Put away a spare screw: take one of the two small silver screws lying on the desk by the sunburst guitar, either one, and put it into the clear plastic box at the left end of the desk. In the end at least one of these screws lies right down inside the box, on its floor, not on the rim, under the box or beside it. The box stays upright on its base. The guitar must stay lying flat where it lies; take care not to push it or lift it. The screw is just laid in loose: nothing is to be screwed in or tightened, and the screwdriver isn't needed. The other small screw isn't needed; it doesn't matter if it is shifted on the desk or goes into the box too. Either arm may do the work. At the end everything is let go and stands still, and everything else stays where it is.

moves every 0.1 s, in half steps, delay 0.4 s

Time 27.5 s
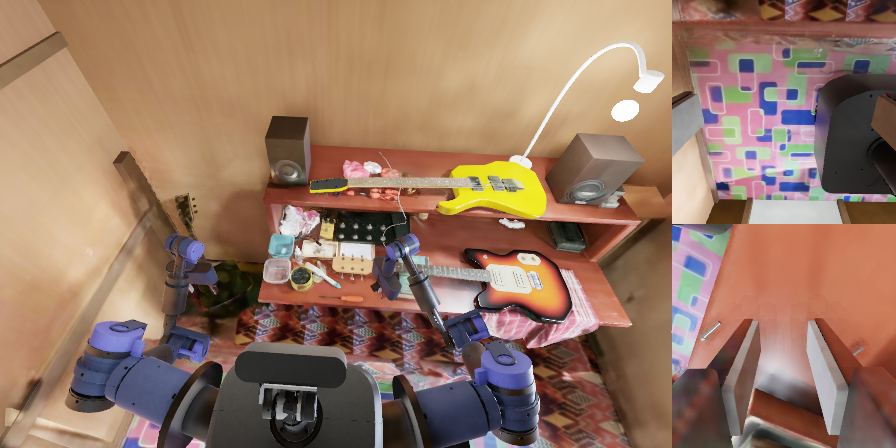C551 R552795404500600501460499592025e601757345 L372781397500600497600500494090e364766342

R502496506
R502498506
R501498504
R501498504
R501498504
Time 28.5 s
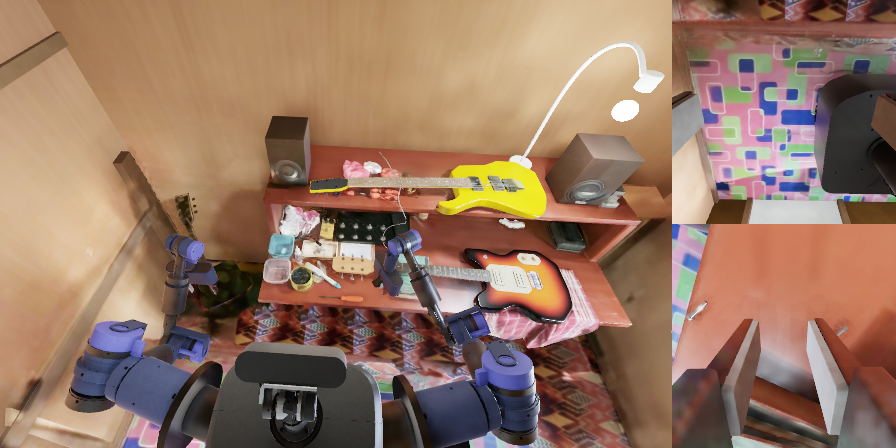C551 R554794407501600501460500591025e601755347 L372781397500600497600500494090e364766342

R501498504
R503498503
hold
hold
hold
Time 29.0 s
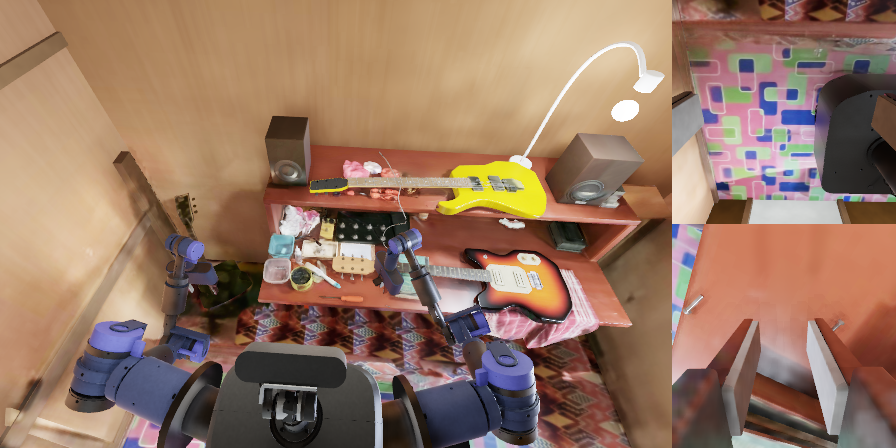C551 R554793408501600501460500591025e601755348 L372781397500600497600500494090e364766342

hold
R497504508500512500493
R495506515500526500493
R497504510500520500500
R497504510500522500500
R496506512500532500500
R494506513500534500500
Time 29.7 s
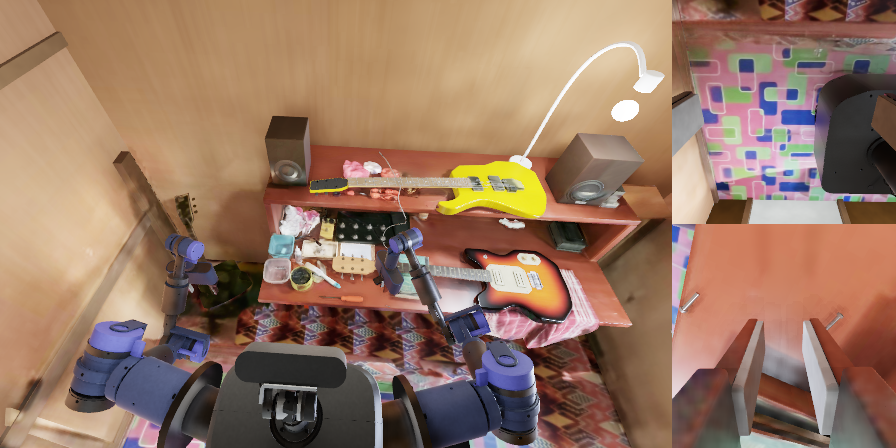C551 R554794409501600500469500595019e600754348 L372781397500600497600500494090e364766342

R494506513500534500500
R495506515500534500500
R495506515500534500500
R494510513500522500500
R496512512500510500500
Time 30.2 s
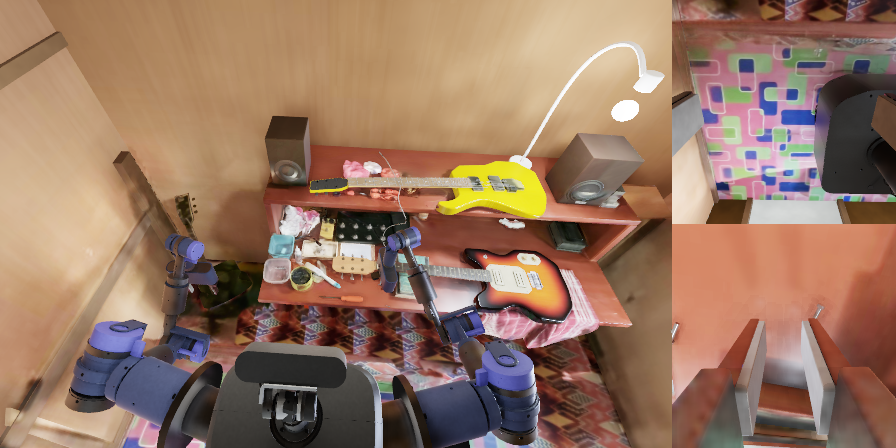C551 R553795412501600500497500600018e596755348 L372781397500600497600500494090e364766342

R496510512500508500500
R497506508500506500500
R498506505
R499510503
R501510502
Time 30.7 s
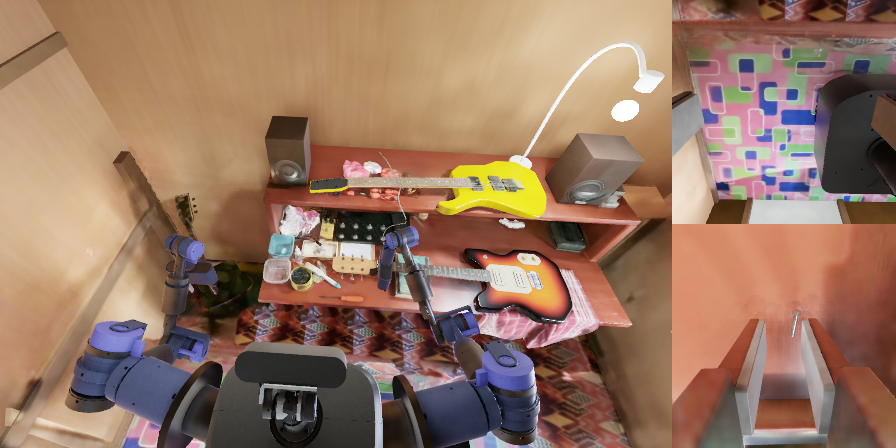C551 R553797416501600500515500599018e592754348 L372781397500600497600500494090e364766342

R499510503
R499510503
R500508500
R500504500
R500506500
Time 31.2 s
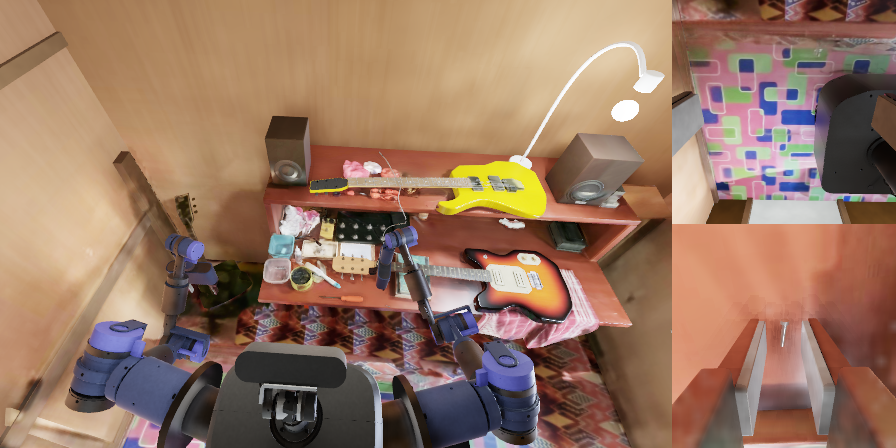C551 R552799417501600500517500598018e591754348 L372781397500600497600500494090e364766342

R500506500
R500504500
R500504500
R500504500
R500504500
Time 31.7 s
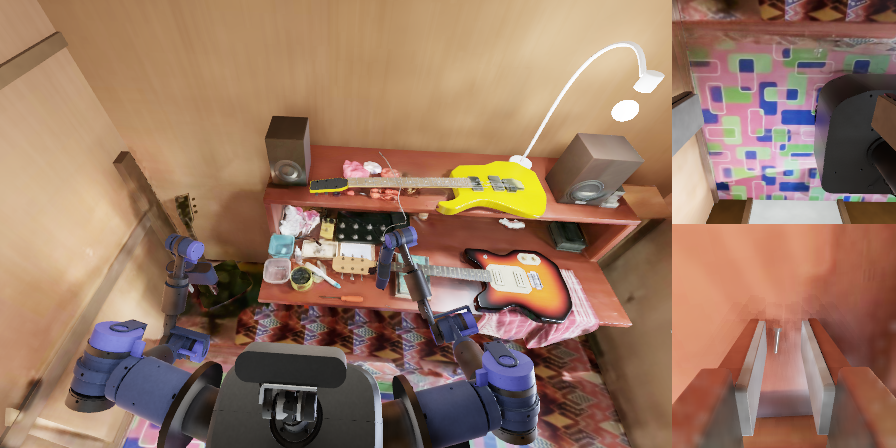C551 R552800418500600501518499598018e591754348 L372781397500600497600500494090e364766342

R500504500
R500504500
R500504500
R500506500
R500500500
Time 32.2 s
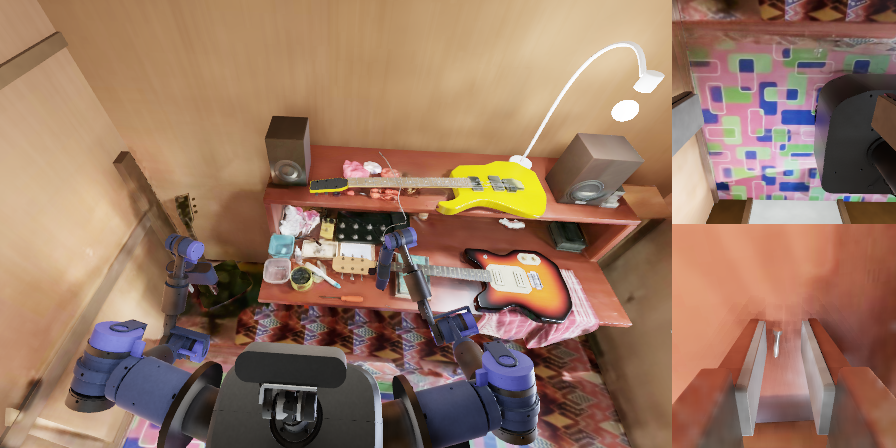C551 R552801418500600501518499598018e591755348 L372781397500600497600500494090e364766342

R500500500
hold
hold
R500500500500500500488
R500500500500500500488
R502500499
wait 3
R499478498500500500506
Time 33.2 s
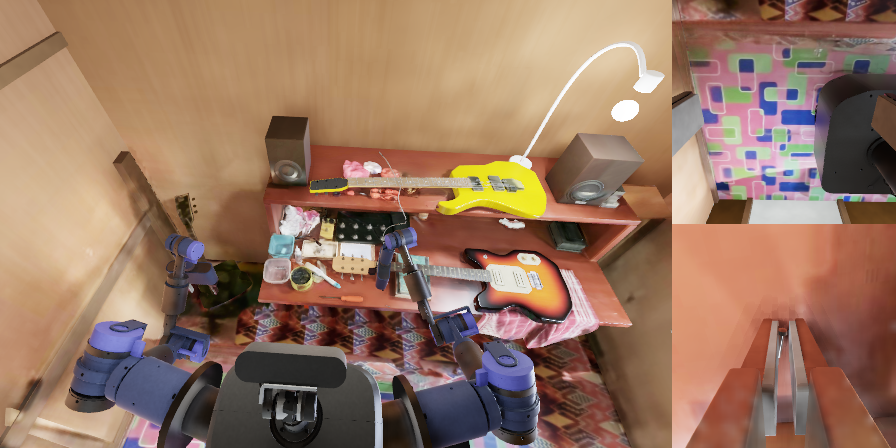C551 R552801418500600501518499598005e591754348 L372781397500600497600500494090e364766342

R499454498
R489432500501504504500
R480418497505506507500
R464420490507514512500
R452426487509520518500
R444428483510518520500
R441428482509518518500
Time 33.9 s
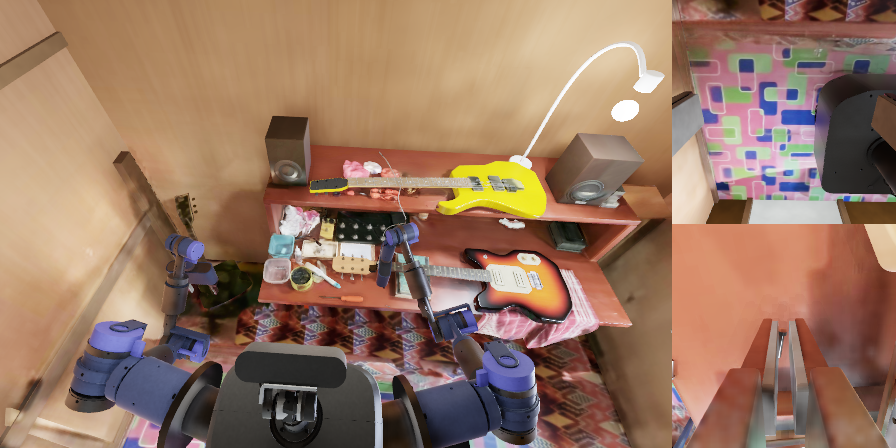C551 R550789417499600501520499598005e589753350 L372781397500600497600500494090e364766342

R466460490505510509500
R493490498
hold
hold
hold
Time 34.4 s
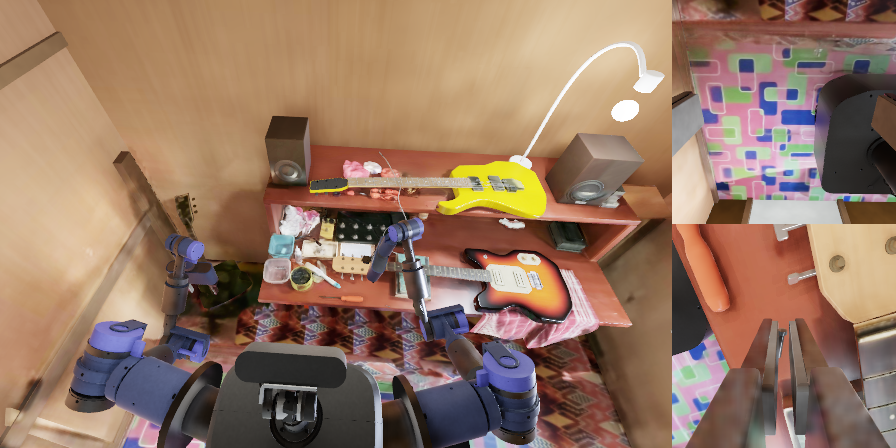C551 R537771413485598511535495593005e582752350 L372781397500600497600500494090e364766342

hold
R487502505501502502500e493500498
R452508521502508506500e473496498
R408518540504516511500e449492496
R369524549508520514500e429488493
R337524551508522516500e412482489
R314524545509522518500e402476485
R298524533512522519500e397472478
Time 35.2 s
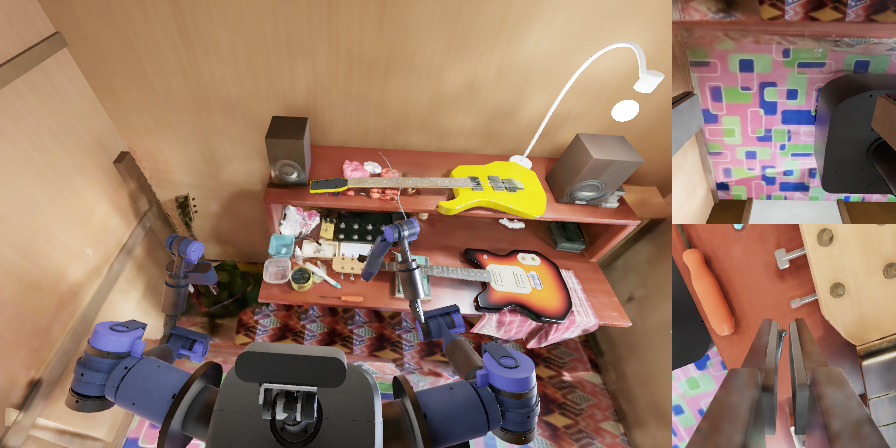C551 R528774418481597513543496590005e575751349 L372781397500600497600500494090e364766342

R296520515512520519500e399470473
R302512500512516519500e407468470
R319506487511514517500e417468468
R348504478508510516500e432472469
R384500477507504512500e449480475
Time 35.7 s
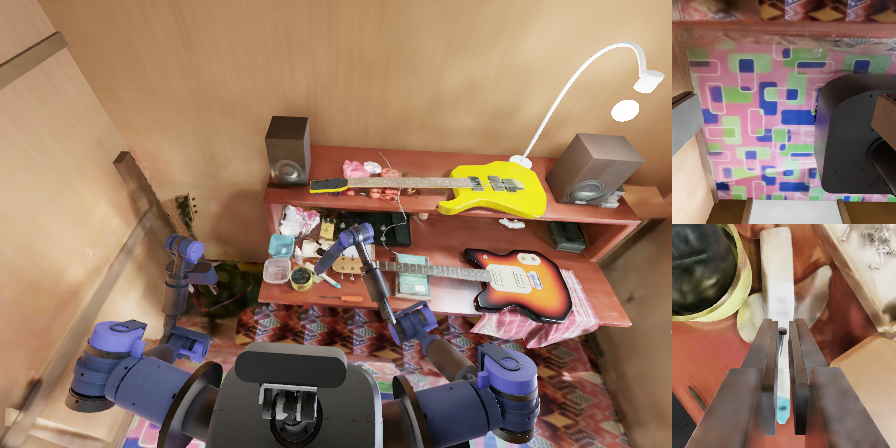C551 R478781429470591528563497578005e552745345 L372781397500600497600500494090e364766342

R433498481505502507500e473488485
R475498490e491496493
R496500500
hold
hold
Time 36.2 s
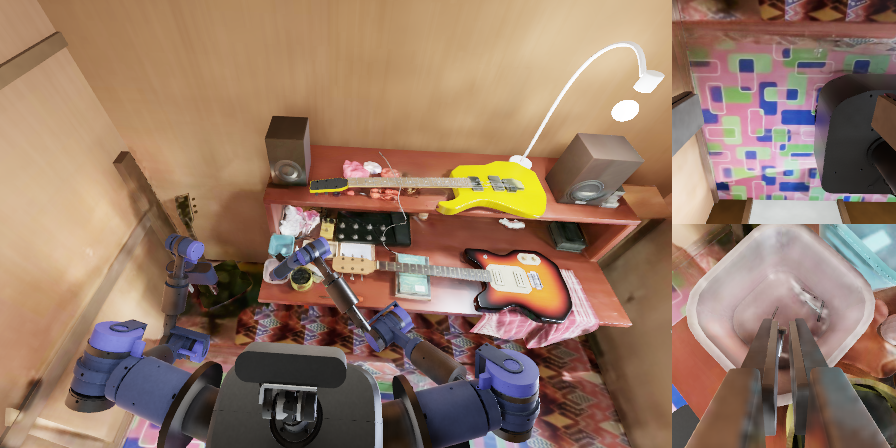C551 R443782424462585537569500572005e536739339 L372781397500600497600500494090e364766342

hold
R496520506e500500500
R486566518e499498503
R483598524501502502500e500496504
R491580516e501500504
R498534505e501500502
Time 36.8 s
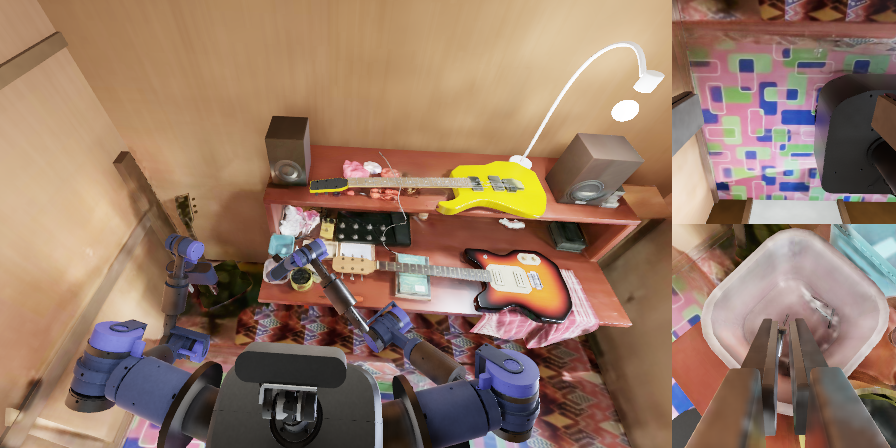C551 R441783424462584537569500572005e534738338 L372781397500600497600500494090e364766342

hold
hold
hold
hold
R500500500500500500523
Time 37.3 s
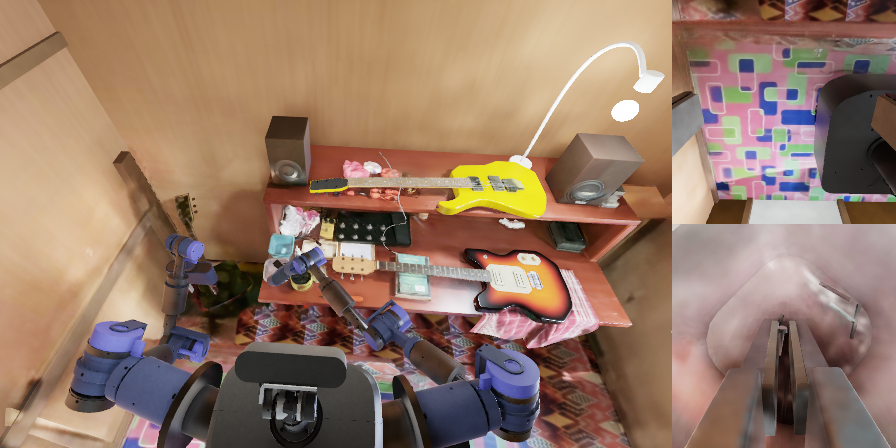C551 R439799428462584538570500571005e534737339 L372781397500600497600500494090e364766342

R500500500500500500523
R500500500500500500507
hold
hold
hold
R503482497
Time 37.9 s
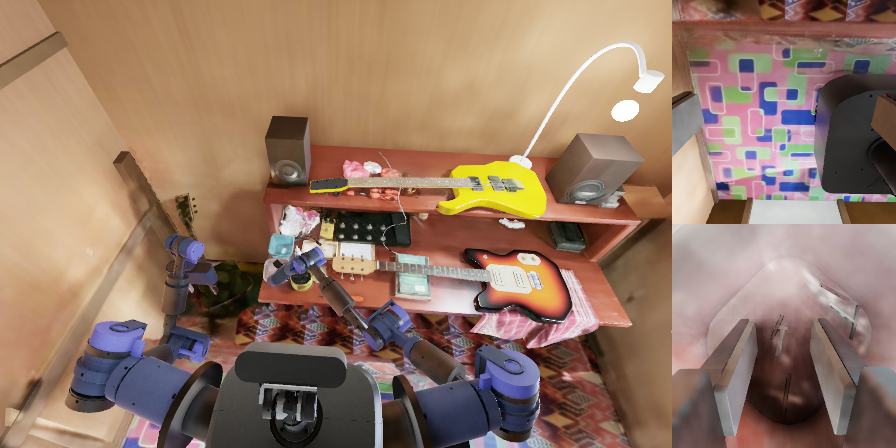C551 R439799428462584538570500571028e534737339 L372781397500600497600500494090e364766342

R508466493
R515440488
R518418485
R519412482e522506517
R521410481e525502527
R513450490
R502488499
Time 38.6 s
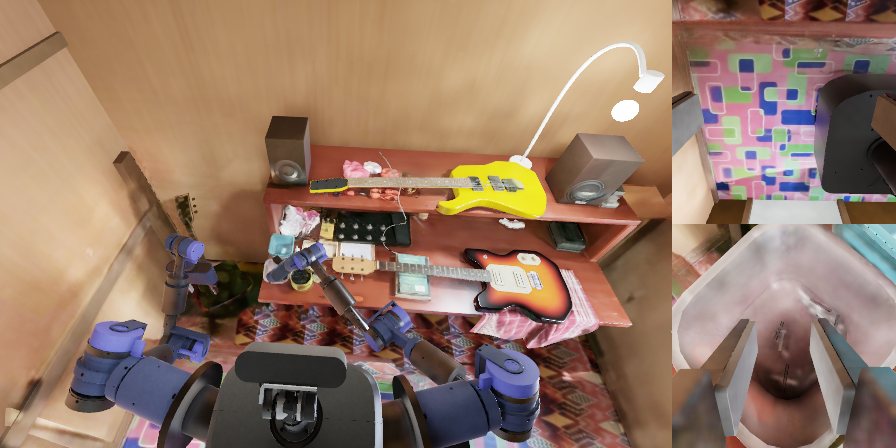C551 R441784426461583539570500572028e535738339 L372781397500600497600500494090e364766342

hold
hold
hold
hold
hold
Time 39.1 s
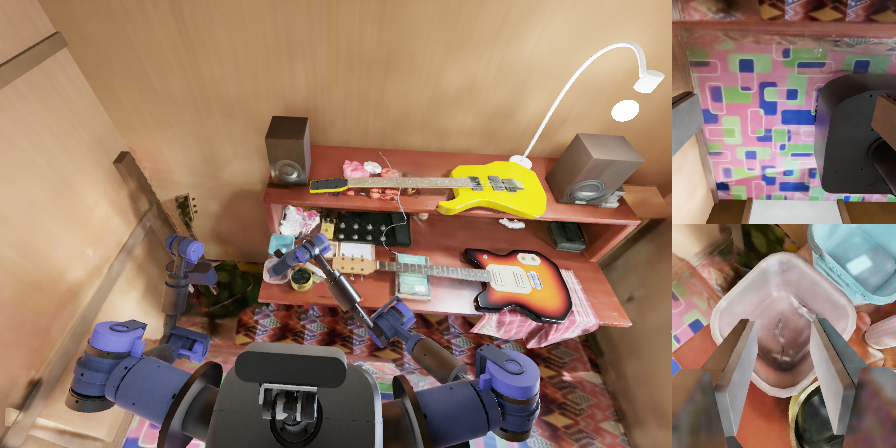C551 R444773424461583539570499571028e538738342 L372781397500600497600500494090e364766342

hold
hold
hold
hold
hold
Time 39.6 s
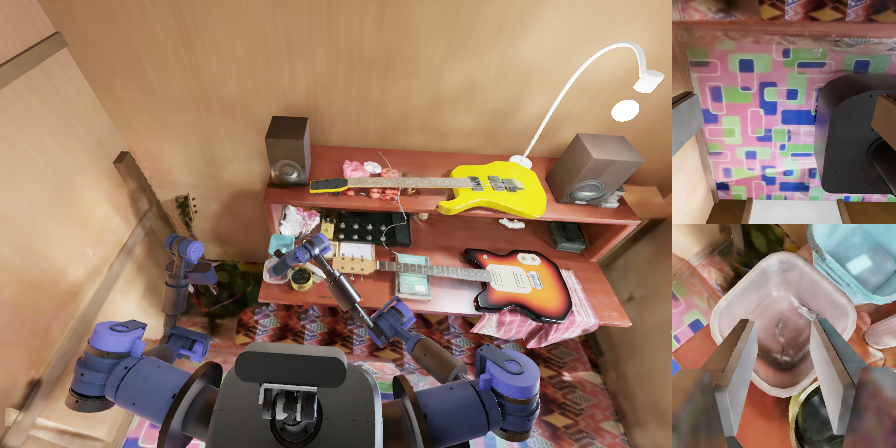C551 R444773424461583539570499571028e538738342 L372781397500600497600500494090e364766342

hold
hold
hold
hold
hold
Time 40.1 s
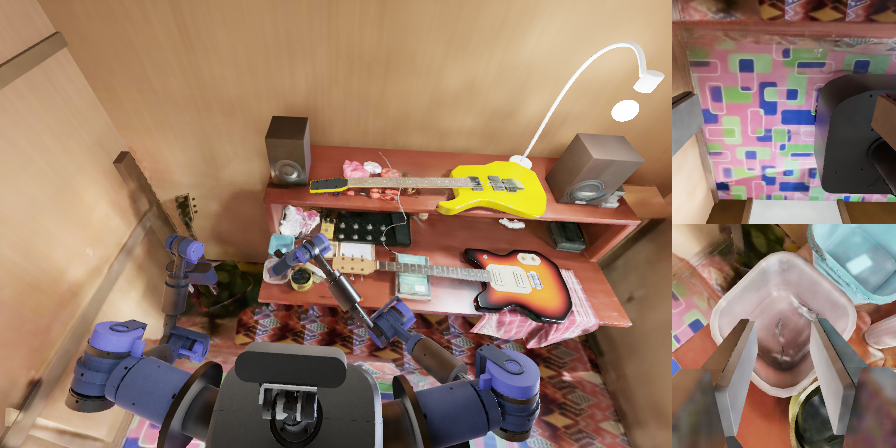C551 R444773424461583539570499571028e538738342 L372781397500600497600500494090e364766342

done
